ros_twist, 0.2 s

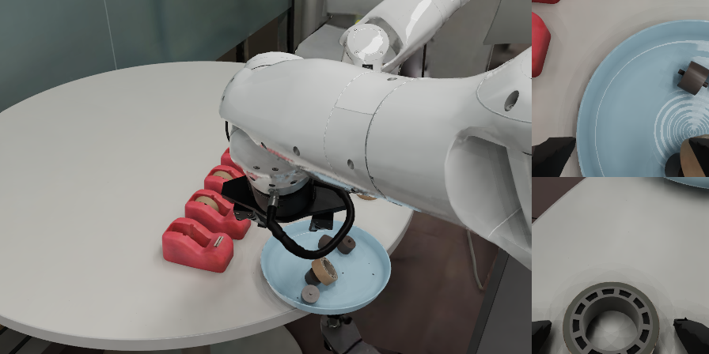R 268 -72 10, -22 73 -65, 96 29 0, 58. L 345 164 89, 8 -44 -89, -99 -16 -1, 56. Camera 192 712 562, 26 -78 -57, -95 -32 0

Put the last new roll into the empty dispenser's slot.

right_twist: {linear: {x: 0.000, y: 0.000, z: 0.000}, angular: {x: 0.00, y: 0.00, z: 0.00}}
right_gripper: {position: 0.058}
left_twist: {linear: {x: -0.035, y: -0.001, z: 0.007}, angular: {x: 0.23, y: 0.03, z: -0.65}}
left_gripper: {position: 0.055}
